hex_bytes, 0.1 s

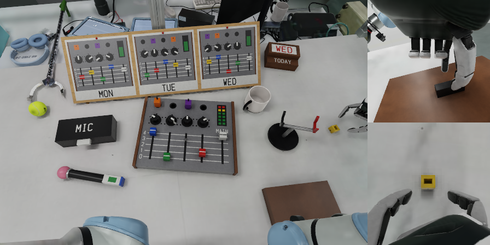R 663 727 370, -48 87 -11, -24 -1 97, 54, tips 31 95 210, 31 163 208, 11 102 144, -14 105 142, -31 108 141. L 421 690 -49, 0 100 0, 99 0 12, 47, tips -31 93 214, -34 152 215, -14 98 148, 10 103 143, 26 109 141. Camera 779, 0 89 46, 100 0 0

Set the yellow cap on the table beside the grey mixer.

7F780A7F98008008006C5800800800800800800800800800800800800800800800800800800800800800713800800800800800800800800800800800800800800800
